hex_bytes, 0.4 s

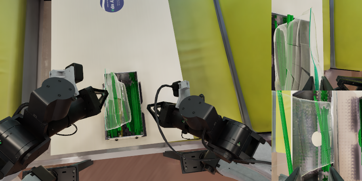R 85 583 115, -63 65 41, 74 67 7, 28. L -67 514 139, 55 65 53, 73 -68 8, 8. Camera 826, 5 96 28, 100 -5 0

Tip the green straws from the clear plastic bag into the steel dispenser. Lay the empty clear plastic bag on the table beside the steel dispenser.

800800800800800800B6F82F8567C37FA7FE805FFF
